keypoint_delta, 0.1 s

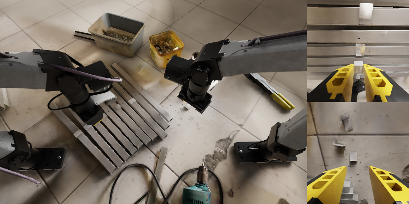R 154 492 268, 13 98 12, 75 -2 -66, 48. L -212 492 209, -4 100 -4, 71 0 -70, 18. Camera 547, 1 87 49, 100 -1 0

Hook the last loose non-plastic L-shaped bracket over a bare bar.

R499504501497499503504499498 L500501499489499514515499489
